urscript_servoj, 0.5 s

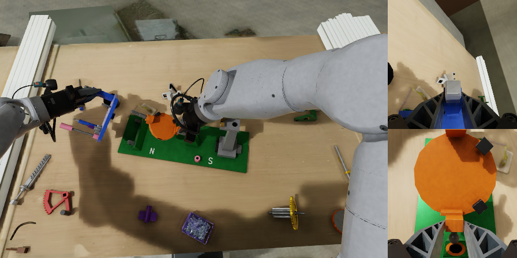R joints -146 85 115 -93 112 4 23, 436 40 106, 11 48 -87, 98 -22 0, 18. L joints 14 -26 11 -61 -126 39 -39, 552 289 155, 55 -75 -35, -11 -49 87, 16. Camera 101 15 757, 46 -2 -89, -5 -100 0
servoj([-2.5554, 1.4878, 1.9995, -1.6246, 1.9469, 0.0740, 0.4027]) # right
rq_move(199) # right
servoj([0.2502, -0.4482, 0.1967, -1.0718, -2.2064, 0.6882, -0.6765]) # left
rq_move(206) # left

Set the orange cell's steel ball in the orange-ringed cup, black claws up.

servoj([-2.5526, 1.4806, 1.9939, -1.6313, 1.9398, 0.0685, 0.3991]) # right
rq_move(255) # right
rq_move(255) # left
